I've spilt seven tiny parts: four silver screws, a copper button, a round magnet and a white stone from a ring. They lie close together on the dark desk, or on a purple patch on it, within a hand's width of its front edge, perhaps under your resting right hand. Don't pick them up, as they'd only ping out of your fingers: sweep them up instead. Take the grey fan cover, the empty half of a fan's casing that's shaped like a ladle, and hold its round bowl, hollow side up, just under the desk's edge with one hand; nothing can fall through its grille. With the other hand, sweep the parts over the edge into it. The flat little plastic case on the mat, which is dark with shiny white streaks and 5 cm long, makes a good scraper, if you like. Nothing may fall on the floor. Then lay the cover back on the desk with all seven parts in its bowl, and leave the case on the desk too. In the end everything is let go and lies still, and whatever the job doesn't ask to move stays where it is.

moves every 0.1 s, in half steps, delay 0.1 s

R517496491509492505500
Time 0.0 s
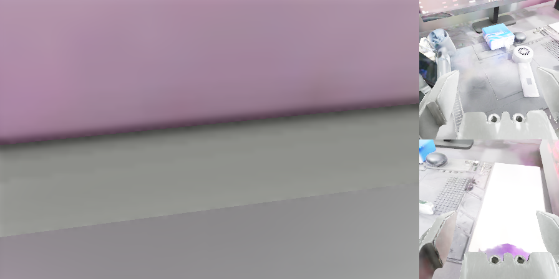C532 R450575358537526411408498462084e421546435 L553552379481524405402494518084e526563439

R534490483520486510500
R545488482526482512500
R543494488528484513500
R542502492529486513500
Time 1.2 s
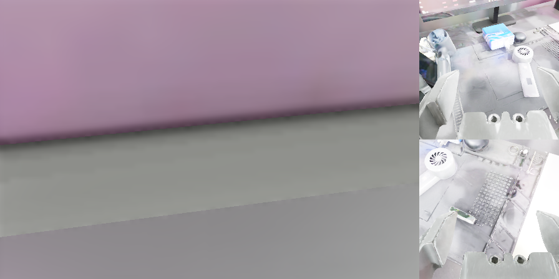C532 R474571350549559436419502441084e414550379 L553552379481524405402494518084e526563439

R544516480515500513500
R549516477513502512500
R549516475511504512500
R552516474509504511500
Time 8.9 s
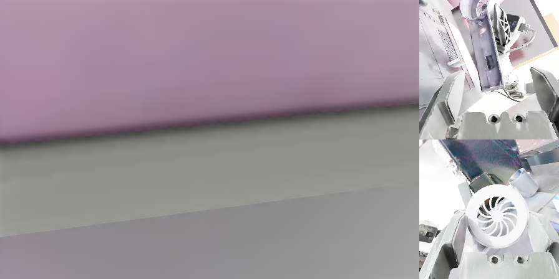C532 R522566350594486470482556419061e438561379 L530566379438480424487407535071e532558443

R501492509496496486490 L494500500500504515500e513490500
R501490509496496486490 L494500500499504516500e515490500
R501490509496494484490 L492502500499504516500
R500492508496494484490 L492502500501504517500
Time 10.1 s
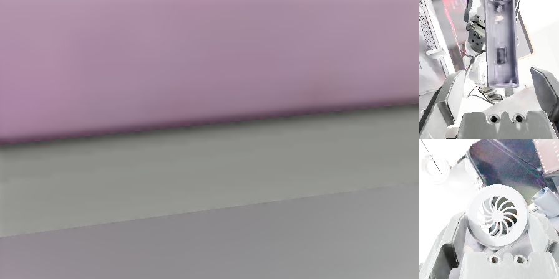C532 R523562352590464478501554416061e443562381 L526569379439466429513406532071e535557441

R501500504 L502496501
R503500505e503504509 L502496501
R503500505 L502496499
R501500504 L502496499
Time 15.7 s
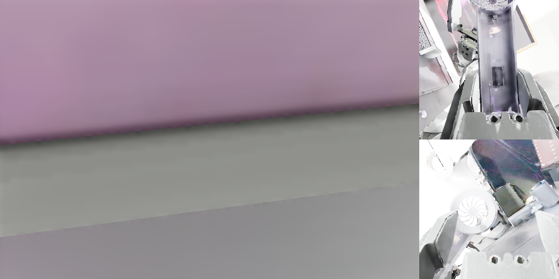C532 R514567355591463479502554416082e437564386 L522568382435465433507409541038e534556443

L498516529498502487490
L498516529498500487490
L498518529499500483490
L497520530500500479490
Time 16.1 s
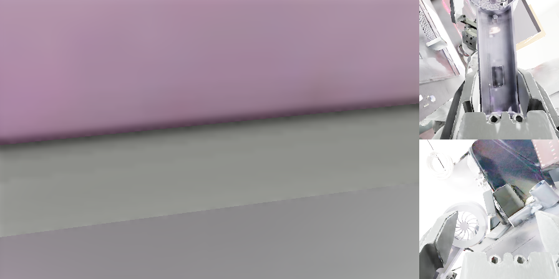C532 R514566355590463479503554416082e437564386 L522571387432470433498410543038e535553446

L499520531500500479490
L499518531501500477490
L497518530500498479490
L497518530501498477490
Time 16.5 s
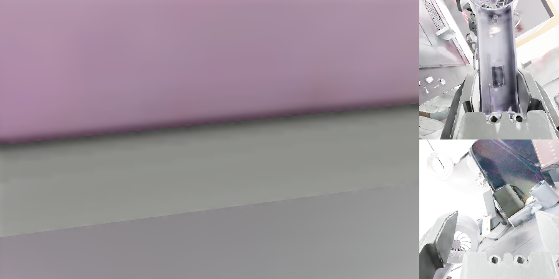C532 R514566355590463479503554416082e436564386 L522573392429478433487411543038e535550448

L497520530500498473490
L497520530502498471490
L497520530502496471490e500470519
L497520530503496470490e502468520
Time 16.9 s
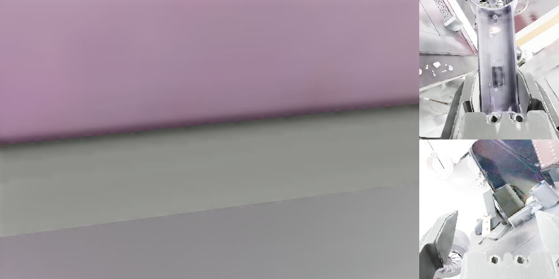C532 R514566355590463479503554416082e436564386 L521576398427491432471414542038e534546452

L498518529501496471490
L498518529501494471490
L496520532504494468490
L496520532504494466490
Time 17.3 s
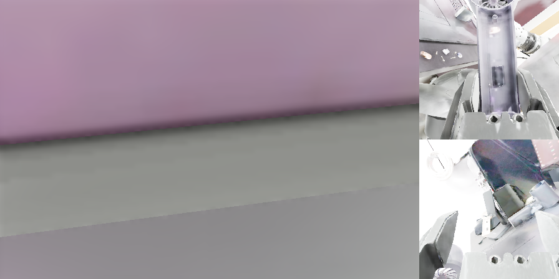C532 R514566355590463479503554416082e436564386 L521579403430503429455420541038e532542456

L496520532505494464490
L496520532505494462490e485468521
L497514522504496474490e494474513
L495514522504496474490
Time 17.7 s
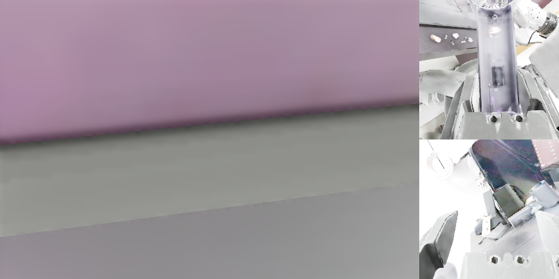C532 R514566355590463479503554416082e436564386 L521582407434518427440429537038e529538460

L496518528504494472490
L494516527507496477490
L496514526506496473490
L496516528507494469490
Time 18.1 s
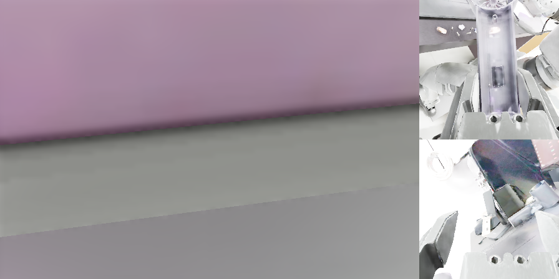C532 R514566355590463479503554416082e436564386 L520583410440528425429439535038e527534462

L496514526506494475490
L497514524506496475490
L496514528506494473490
L495514530508494473490
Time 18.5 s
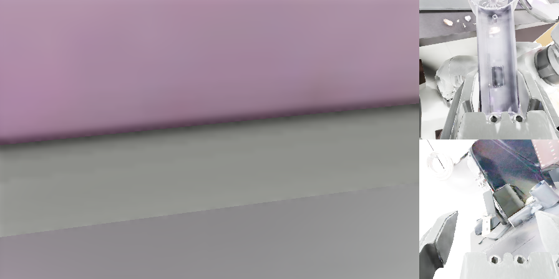C532 R514566354590463479503554416082e436564386 L520586413448538423419450531038e523532464

L496512528506494473490
L496512526508494475490
L494512525507494477490
L495512524506496479490
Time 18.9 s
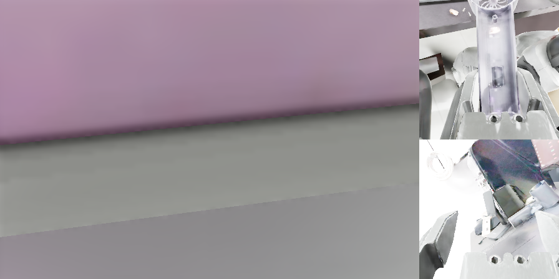C532 R514566354590463479503554416082e436564386 L520588417459548422410465525038e517530466

L495510524506496479490
L495510524508496481490
L495510524509496484490
L494508521507496485490
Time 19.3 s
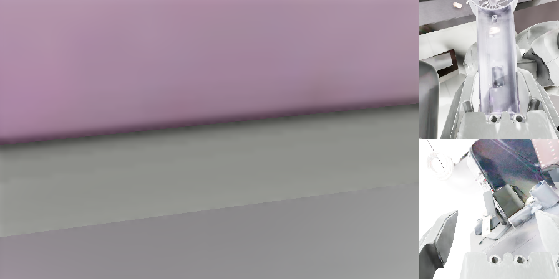C532 R514566354590463479503554416082e436564386 L520589418466553422406474523038e513529467

L494506521507496485490
L493506523507496485490
L495508524508494486490
L495508524506494487490
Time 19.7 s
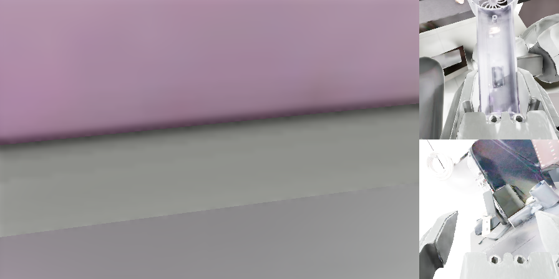C532 R514566354590463479503554416082e436564386 L520590420473556422404483521038e509528467

L495508524508494488490
L494508521507496490490
L494506521507496490490
L494506521507496490490
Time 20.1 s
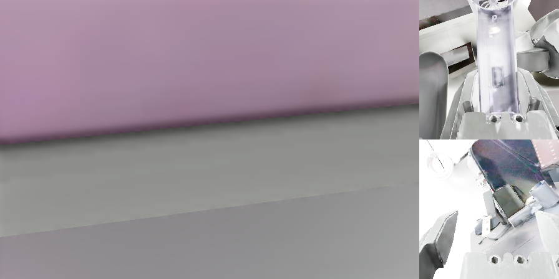C532 R514566354590463479503554416082e436564386 L519591422479559422402491519038e506528467

L495508524508496488490
L494506521507496492490
L494504519506498495490
L493502515
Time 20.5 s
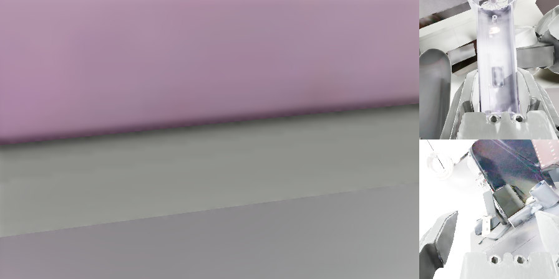C532 R514566354590463479503554416082e436564386 L519591423484561422402496517038e503528466

L493502515506498502490
L494502513506498502490
L494502513506498502490
L495502509
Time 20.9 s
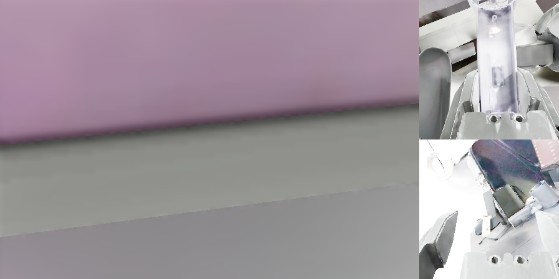C532 R514566354590463479503554416082e436564386 L519591424484562423402496517038e503528466

L496502505
L497502503
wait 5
R501500502498498501500e500500500
R505500516492490506500e495498494
R509502532481476515500e491496489
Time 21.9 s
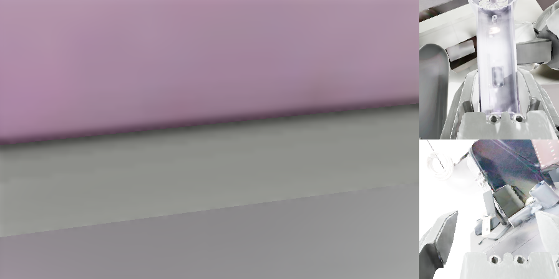C532 R514566355591463480503554416082e436564386 L519592425484563424402495517038e503528466

R510508551470464524500e486492483
R505518560461456532500e483490480
R496534560456452541500e480486475
R483552549453454552500e479484473
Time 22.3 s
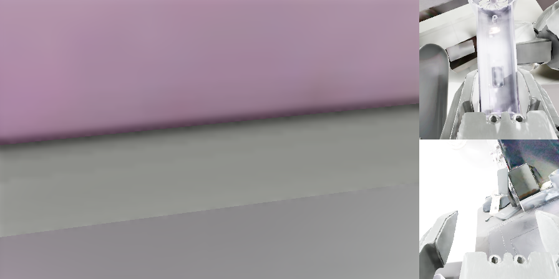C532 R514569363597479509517537409082e433562383 L519592425484563424402495517038e503528466

R467566532450458562500e477482472
R450574506450468568500e475480473
R437574479452478569500e477478472
R428568455454490570500e478478475
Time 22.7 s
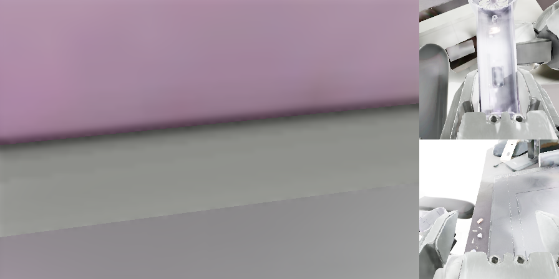C532 R505580365592523531527518406082e429559378 L519592425484563424402495517038e503528466

R425554437457498564500e480478477
R426538427462506557500e483480480
R432522427469512547500e484482483
R444510437475514534500e487484488
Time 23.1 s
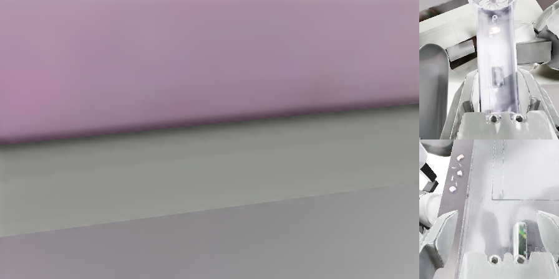C532 R492586355577559522523506403082e426556375 L519592425484563424402495517038e503528466

R462502455483512522500e490490491
R481498473491508510500e495494494
R495494484495504503500
R498494487
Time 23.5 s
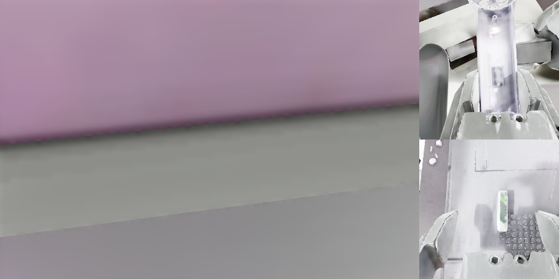C532 R487587351572567516519502402082e424554374 L519592425484563424402495517038e503528466

R498494487
R498496487
R498496487
R499496489
R498498493
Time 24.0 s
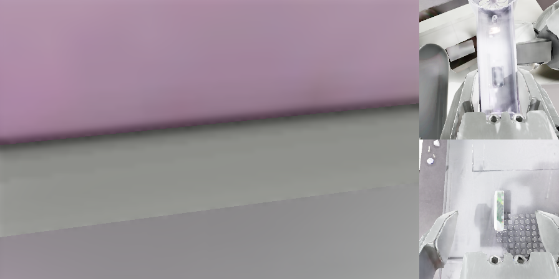C532 R487586350572567515519501402082e424554374 L519592425484563424402495517038e503528466

R497500495
hold
hold
hold
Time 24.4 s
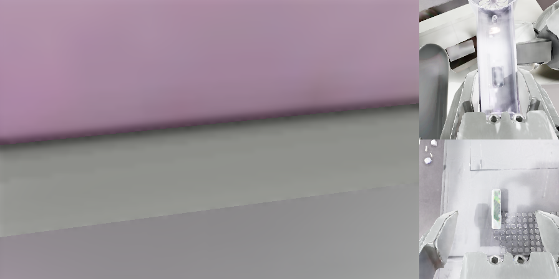C532 R487586349572568514518501402082e424554374 L519592425484563424402495517038e503528466

hold
R504510501500500500486 L504510499502500499490
R508518502500500500486 L507522498506500500490
R511526504500500500478 L509530497509500499490
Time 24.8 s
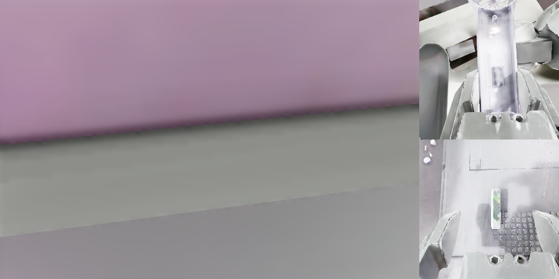C532 R487586349572568514518501402073e425554374 L519593424484563424401495516038e503528466

R511528505500500500484 L511532499509500499490
R511528505500500500480 L513532500509500499490
R509526505502500501488 L515532500509500499490
R508522507502498501487 L515530500509500497490
